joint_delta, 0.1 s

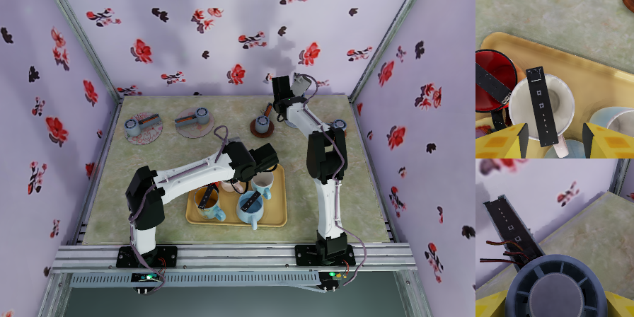R joints 15 131 110 -20 42 40, 601 -253 161, 72 -50 -49, -63 -76 -15, 59. L joints -62 108 98 -71 -32 -76, 256 3 179, 52 14 -84, 28 -96 2, 40. Camera -168 2 960, 51 -1 -86, -1 -100 1

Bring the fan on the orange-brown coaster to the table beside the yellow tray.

R494569562470545534459 L491529537430464404501
